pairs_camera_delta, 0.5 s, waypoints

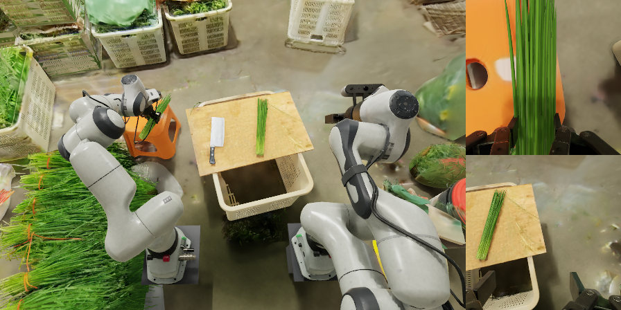R 390 -123 966, 1 -2 100, 100 -3 -1, 88. L -442 -191 1493, 4 40 92, 96 23 -14, 42. Camera 1205, 0 -46 -89

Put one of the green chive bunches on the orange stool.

L: position x=-5 y=+2 z=+18 rotation rx=+1.5 ry=-0.7 rz=+1.0 grip=-40
